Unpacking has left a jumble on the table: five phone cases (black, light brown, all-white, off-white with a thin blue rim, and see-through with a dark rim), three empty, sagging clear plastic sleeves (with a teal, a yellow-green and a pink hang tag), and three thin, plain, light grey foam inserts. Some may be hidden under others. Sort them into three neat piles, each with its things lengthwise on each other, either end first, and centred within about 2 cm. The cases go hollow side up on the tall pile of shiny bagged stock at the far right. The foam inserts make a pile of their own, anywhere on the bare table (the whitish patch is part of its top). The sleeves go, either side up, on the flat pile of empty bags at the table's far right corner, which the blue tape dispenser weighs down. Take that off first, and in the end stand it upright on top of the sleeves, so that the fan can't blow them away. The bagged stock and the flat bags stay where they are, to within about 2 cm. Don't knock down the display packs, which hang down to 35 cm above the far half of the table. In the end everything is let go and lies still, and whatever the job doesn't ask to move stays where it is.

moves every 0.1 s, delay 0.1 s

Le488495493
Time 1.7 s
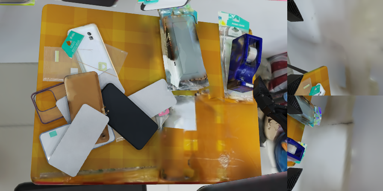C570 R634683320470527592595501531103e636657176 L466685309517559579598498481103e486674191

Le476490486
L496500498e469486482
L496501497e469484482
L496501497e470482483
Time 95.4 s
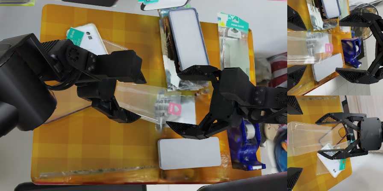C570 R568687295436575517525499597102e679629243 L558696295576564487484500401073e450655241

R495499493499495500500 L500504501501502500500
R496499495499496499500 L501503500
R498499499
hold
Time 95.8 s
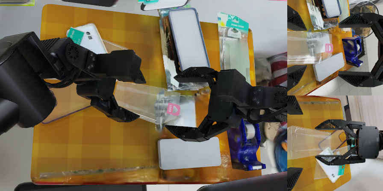C570 R567687293436576513520500598102e678630244 L558697295576564486482500402073e451656241

hold
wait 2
R495507501
R491514503
R488523502
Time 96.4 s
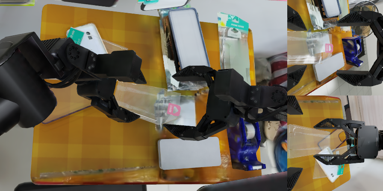C570 R566688294436576514520499598102e677632245 L558697295576564486481500402073e451656242

R487527503
R490526500
R494523499
R499516499
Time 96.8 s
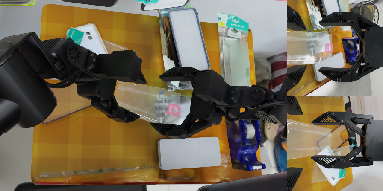C570 R562697296436576514520499598102e673638246 L558697295576564486481500402073e451656242

R500510497
R500504499500500501471
R500502499500500501471
R502502498499501499475
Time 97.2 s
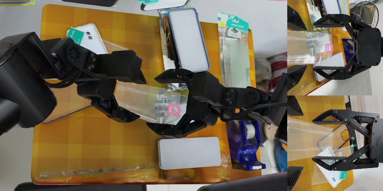C570 R561700296435575514519499598092e673639246 L558697295576564486481500402073e451656242

R502502499499501499488
R500499500500500500495 L500499500500501500530
R500499501501500500495 L500499500500501500530
R501501501500500500495 L498491501500500500524
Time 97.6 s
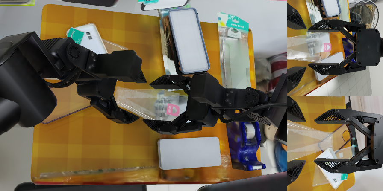C570 R561701295436576513520500598079e673639245 L558697295576564485481500402086e451655242

R501500500500500500505 L496483500500500500510
R510499498 L485476503500498500500
R520497497 L475474505500495500500
R522496496 L472477506501494500500
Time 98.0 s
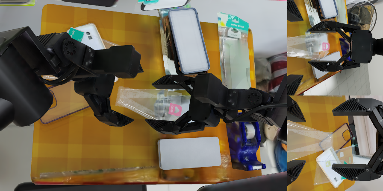C570 R564700295436575514520499598079e675636244 L555690295576563486482500402104e448653241

R528497498500503500500 L477489503501494500500
R533496500500505500500 L481499502500494500500
R538498501499505499500e518456484 L483503500499494500500
R535499509499510499500 L482502501500493500500
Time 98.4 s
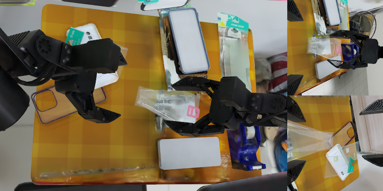C570 R575698295436575517524499597079e682623239 L546686297577563493490500400104e442649236

R535502517499516499500 L479502501500493500500
R524503513500511499500 L484502499499495500500
R524503513500511498500 L484502500499494500500
R526501517500515500500 L482501500500493500500
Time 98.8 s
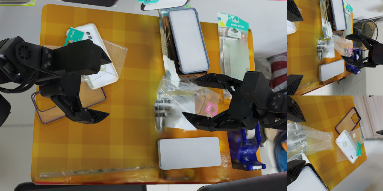C570 R586697300440575527540500591079e685610236 L540687297578563499499500400104e438646230

R523502513500511499500 L485502500500495501500
R524504512499511499500 L485503499500495501500
R527502517499515500500 L482502501500493500500
R523503513499512499500 L484502500499494500500
